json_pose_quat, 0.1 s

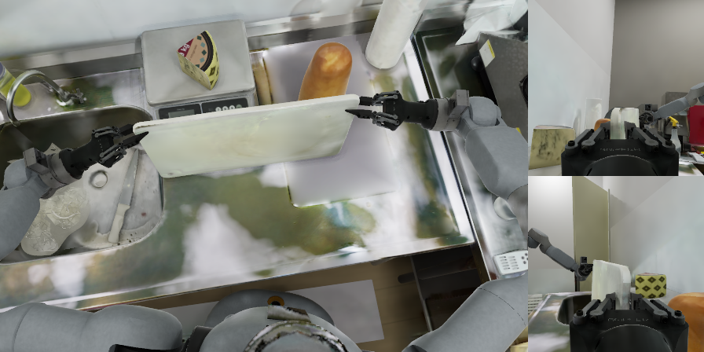R 565 -96 516, -4 100 4, 100 4 -1, 22. L 436 363 531, 47 -85 22, -88 -47 6, 21. Camera 87 41 1405, 30 4 -95, 13 -99 0
{"right": {"position": [0.565, -0.096, 0.516], "rotation": [0.522, -0.484, -0.497, -0.496], "gripper": 0.022}, "left": {"position": [0.436, 0.363, 0.531], "rotation": [0.417, 0.547, -0.301, 0.661], "gripper": 0.021}}

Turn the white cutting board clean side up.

{"right": {"position": [0.557, -0.101, 0.513], "rotation": [0.496, -0.483, -0.528, -0.492], "gripper": 0.000}, "left": {"position": [0.427, 0.359, 0.526], "rotation": [0.391, 0.554, -0.332, 0.656], "gripper": 0.000}}
